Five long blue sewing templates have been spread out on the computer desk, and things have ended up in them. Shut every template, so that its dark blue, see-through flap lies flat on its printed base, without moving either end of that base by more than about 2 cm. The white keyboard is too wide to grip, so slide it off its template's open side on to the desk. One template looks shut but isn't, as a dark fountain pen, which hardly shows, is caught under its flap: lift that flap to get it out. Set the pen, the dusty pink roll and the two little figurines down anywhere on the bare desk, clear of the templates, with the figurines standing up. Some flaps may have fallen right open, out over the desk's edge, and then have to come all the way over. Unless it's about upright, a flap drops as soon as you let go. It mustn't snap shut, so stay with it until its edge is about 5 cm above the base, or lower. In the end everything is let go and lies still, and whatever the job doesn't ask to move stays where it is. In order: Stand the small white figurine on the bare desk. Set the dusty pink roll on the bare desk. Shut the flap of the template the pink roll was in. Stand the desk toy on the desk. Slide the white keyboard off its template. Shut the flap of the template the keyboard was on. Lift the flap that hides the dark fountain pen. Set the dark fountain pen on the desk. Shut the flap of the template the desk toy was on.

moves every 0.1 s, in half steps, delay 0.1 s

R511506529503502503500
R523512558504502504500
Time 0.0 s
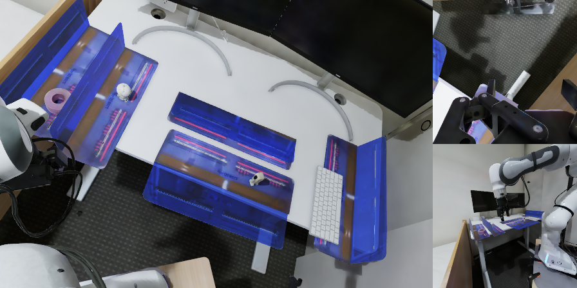C558 R449695322520598497405519476089e497619223

R539520606509504508500
R554528640513504509500
R563534660513504509494
R565536667512504511494
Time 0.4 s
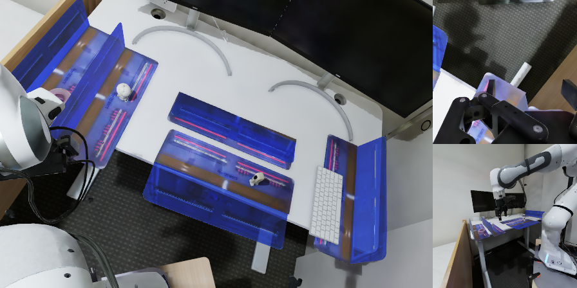C558 R455698338516599503403516481087e495617228

R563534670512504511493
R560528673513504509500
R557526675515504511500
R557526675515504511500
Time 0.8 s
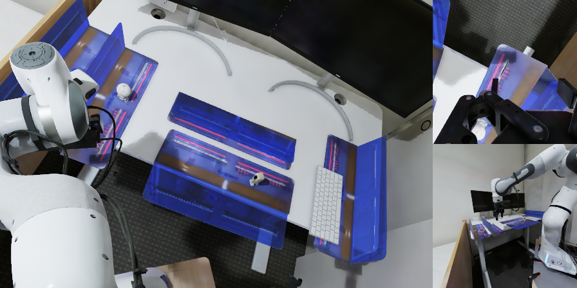C558 R465704361510599509402511486080e493614242

R559526677513504509495
R560526678513504509495
R559526680515504508495
R560528681516502509500
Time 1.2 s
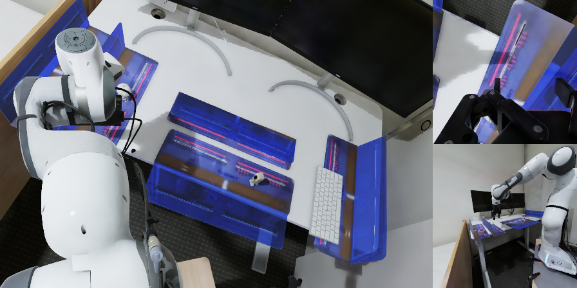C558 R474708384504599516401506490075e492613259

R557526675515502508500
R555526669513502509500
R544520645510502509500
R533514622510502509500
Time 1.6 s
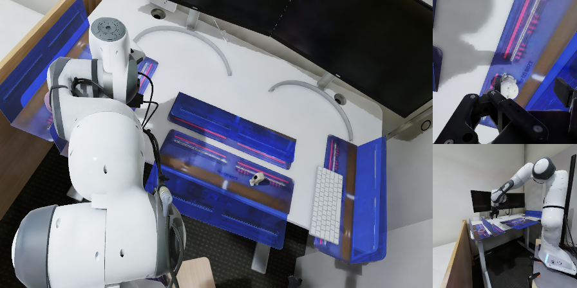C558 R482713405501598522400503493073e493616276

R523508594507500507500
R515502573507500504500
R508496551506498503500
R503492535506498503500
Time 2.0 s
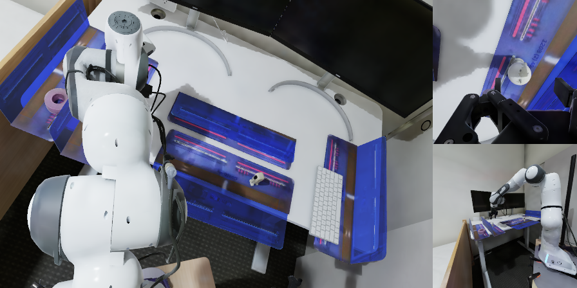C558 R485715415500597524400501494073e494619285

R503492524
R502490518
R504492517
R502492515
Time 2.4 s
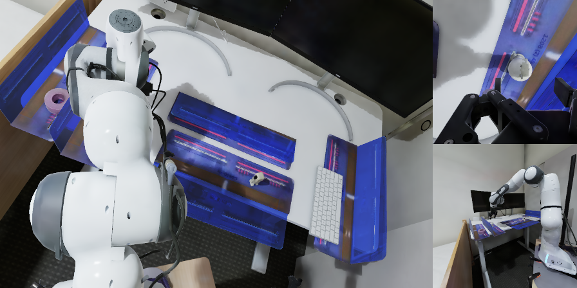C558 R485715416500597524400501494073e494619286

R504494514
R503498508
R503500506
hold
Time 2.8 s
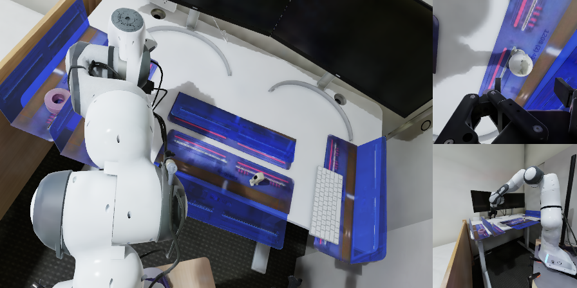C558 R486714418499597526400500494073e494619287

hold
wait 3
R497524503
R498548509
R496572513
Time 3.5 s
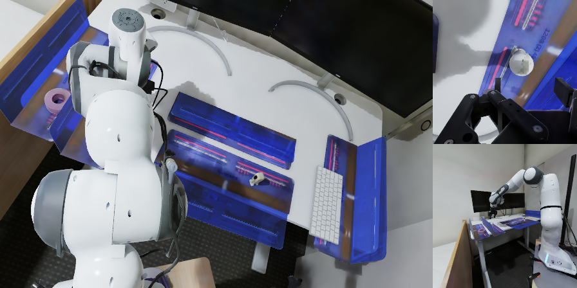C558 R486716419498597526400500493073e494620289

R495588514
R495584512
R495572509
R496556507
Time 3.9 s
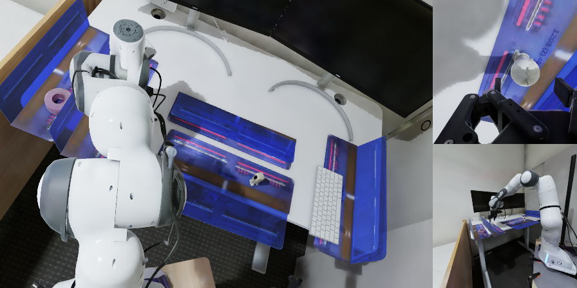C558 R486726422498597526400500494073e494623294

R496544504
R496534504
R494528503
R496518502
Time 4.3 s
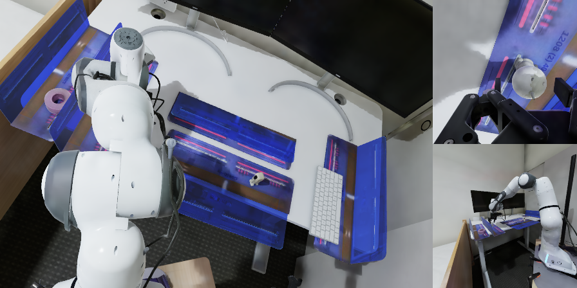C558 R486734423498597526400499494073e494625298

R496510499
R496504499
R496500499
R496500499
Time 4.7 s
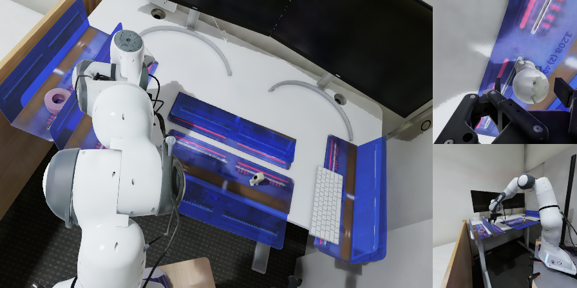C558 R485735423498597526400499494073e494626299

R496500499
hold
hold
hold
hold
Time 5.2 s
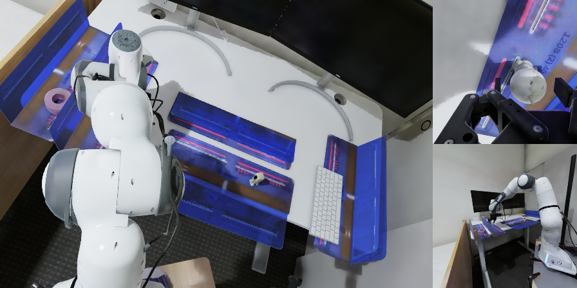C558 R485735423498597526400500492073e494626299

hold
hold
R501500499500502500460
R501500499500502500460
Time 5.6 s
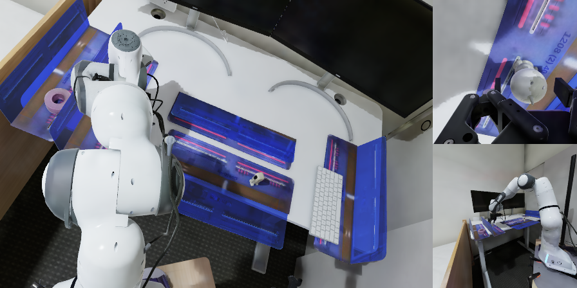C558 R485735423498597526400500493070e494626299

R501500499500500500460
R500500497500500500460
R500500497500500500460
R500500497500500500460
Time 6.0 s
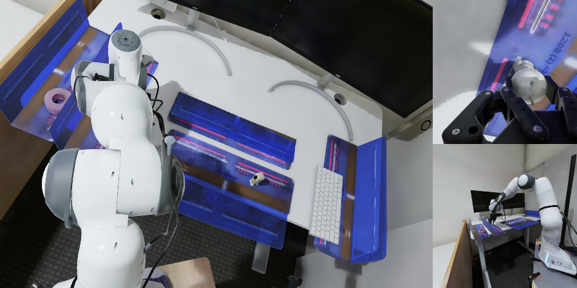C558 R485735423499597526400500494047e494626299

R500500497500500500460
R500500497499500501460
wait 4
R500470497499502501490
R501442499499506501490
R533422517499512501490
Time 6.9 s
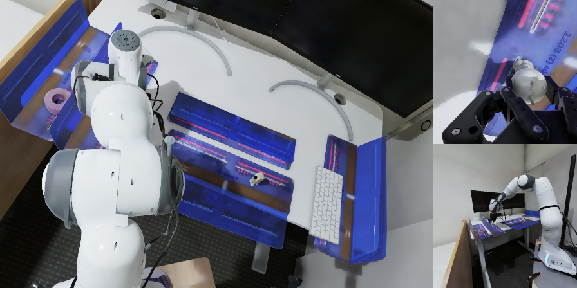C558 R485734424499596526400500494047e494625298

R565412532497516500490
R603434550497518500490
R627462566496520502490
R637488575496520502490
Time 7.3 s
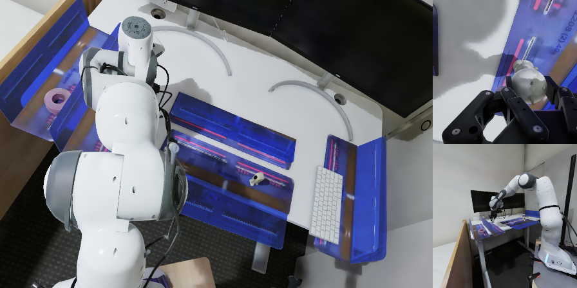C558 R495724428501596528400501502047e495625298

R638506586494518503490
R612532582494512503490
R589552575494506503490
R548562554
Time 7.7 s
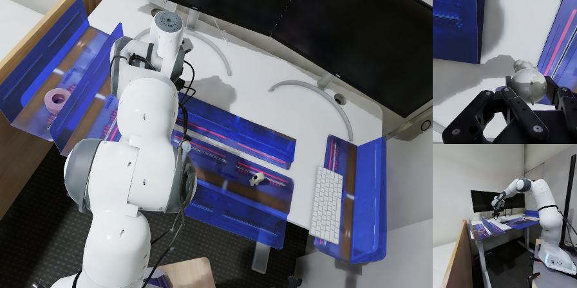C558 R518725438505596527401501514047e500631305

R517564537
R501550525
R495534520
R495516520
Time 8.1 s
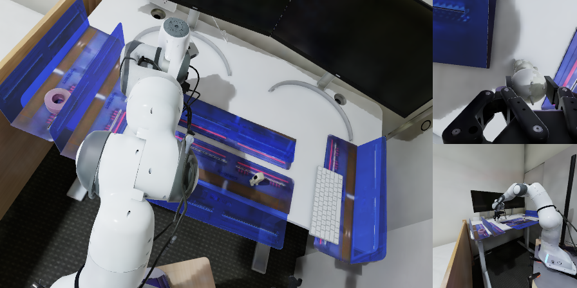C558 R521735440505597524401501515047e502636311

R494504519503496503490
R494498519503496503490
R495496517503496503490
R495498517503496503490
R494498516503496503490
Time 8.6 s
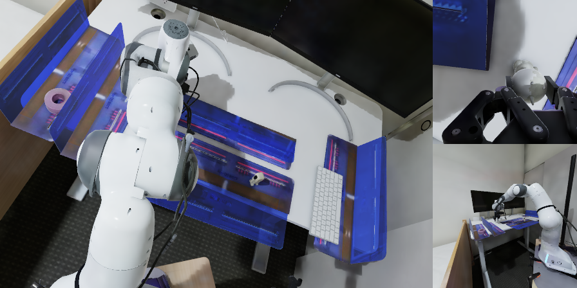C558 R521735441505597524401501515047e502637312

R495500514
R496500510
R497502506
hold
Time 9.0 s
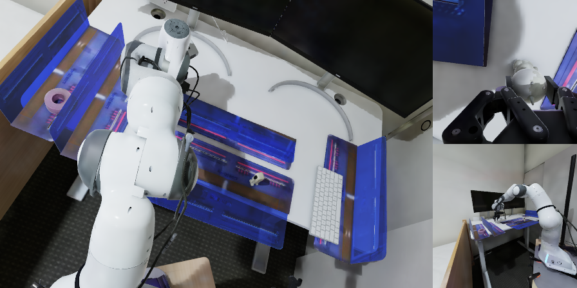C558 R520735442503597525401500513047e502638313

hold
hold
hold
hold
R501498499500500500523
